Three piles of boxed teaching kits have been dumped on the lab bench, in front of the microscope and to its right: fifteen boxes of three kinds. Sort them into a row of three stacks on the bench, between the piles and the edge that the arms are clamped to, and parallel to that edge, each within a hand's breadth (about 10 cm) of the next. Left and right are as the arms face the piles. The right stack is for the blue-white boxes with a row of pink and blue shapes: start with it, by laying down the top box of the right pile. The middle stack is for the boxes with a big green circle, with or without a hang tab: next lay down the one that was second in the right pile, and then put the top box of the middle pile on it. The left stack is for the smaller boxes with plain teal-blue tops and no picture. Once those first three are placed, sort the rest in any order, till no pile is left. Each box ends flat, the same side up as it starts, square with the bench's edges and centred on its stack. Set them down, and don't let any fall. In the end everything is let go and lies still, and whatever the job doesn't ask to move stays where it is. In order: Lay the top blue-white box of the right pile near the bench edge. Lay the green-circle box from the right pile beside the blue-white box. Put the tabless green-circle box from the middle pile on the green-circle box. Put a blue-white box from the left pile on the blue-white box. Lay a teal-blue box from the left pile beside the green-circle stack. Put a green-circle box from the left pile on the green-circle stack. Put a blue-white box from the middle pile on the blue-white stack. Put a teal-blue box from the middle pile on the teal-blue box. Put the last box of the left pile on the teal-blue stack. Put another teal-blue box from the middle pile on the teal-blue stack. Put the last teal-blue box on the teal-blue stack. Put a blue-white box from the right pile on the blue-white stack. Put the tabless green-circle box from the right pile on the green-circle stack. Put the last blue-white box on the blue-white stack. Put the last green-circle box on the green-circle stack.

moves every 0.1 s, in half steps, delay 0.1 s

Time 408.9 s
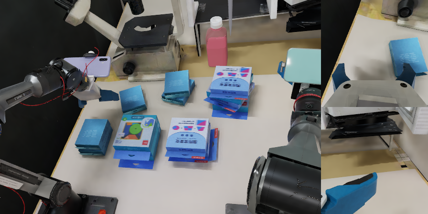C548 R574652397538529588592499460128 L414674418496584553600499509109

L614520569509476502500
L582536548507482503500
L554550531503486505500
L520538511501492506500
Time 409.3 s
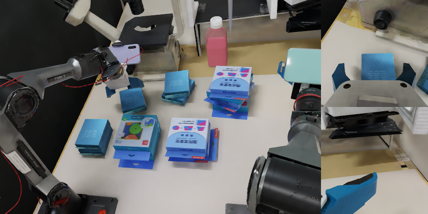C548 R574652397538529588592499460128 L433679430491582556598498519109

L499520502499494504500
L493504497
L493500497
L491500495
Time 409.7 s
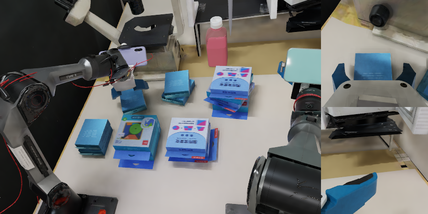C548 R574652397538529588592499460128 L435683432489582556598499521109

L491502495
L492502494
L494502495
L494502495
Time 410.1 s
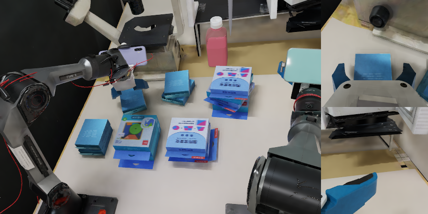C548 R574652397538529588592499460128 L435682432489582556598499521109

L495502496
L498502496
hold
hold
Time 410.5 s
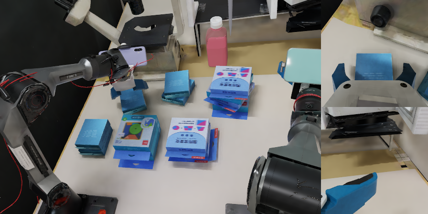C548 R574652397538529588592499460128 L434682431488582556598500522109

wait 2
L498528499
L498552499
L500554497
L507544501
L510522503501502498484
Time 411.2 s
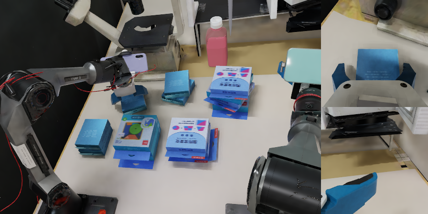C548 R574652397538529588592499460128 L432690430486582555597502523109

L512508504501502498484
L507504503501502498491
L505504504
L505502504
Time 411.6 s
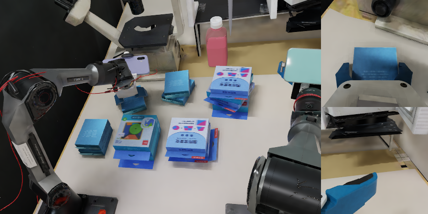C548 R574652397538529588592499460128 L434690431486582556597501522093

L504502501
hold
L502502501500500500460
L502502501500500500460
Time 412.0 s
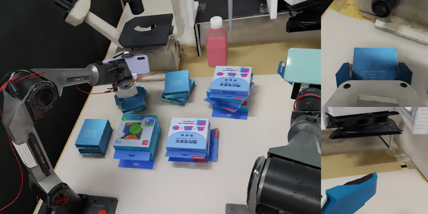C548 R574652397538529588592499460128 L434691431487582556597501522089

L500502500500500500466
L500502500500500500467
L500502500500500500467
L500502500500500500468
